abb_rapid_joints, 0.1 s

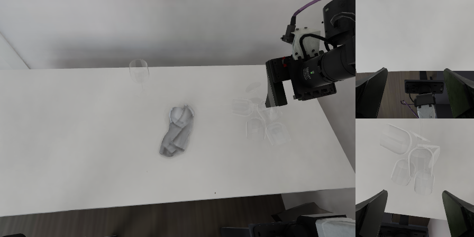R joints 0 83 75 -57 -4 -10, 312 -302 166, 43 7 -90, 19 -98 1, 87. L joints 12 86 110 -88 5 10, 273 357 299, 45 0 -89, 0 -100 0, 87. Camera 51 0 563, 48 -7 -88, -7 -100 4
T_ROB_R: MoveAbsJ [0.4,83.0,75.2,-56.9,-3.9,-9.7], vmax, fine, tool0;
T_ROB_R: g_MoveTo 86.7;
T_ROB_L: MoveAbsJ [11.7,86.1,110.4,-88.1,5.2,10.4], vmax, fine, tool0;
T_ROB_L: g_MoveTo 87.0;

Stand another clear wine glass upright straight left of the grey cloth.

T_ROB_R: MoveAbsJ [-2.1,83.5,75.7,-60.3,-5.7,-10.7], vmax, fine, tool0;
T_ROB_R: g_MoveTo 86.8;
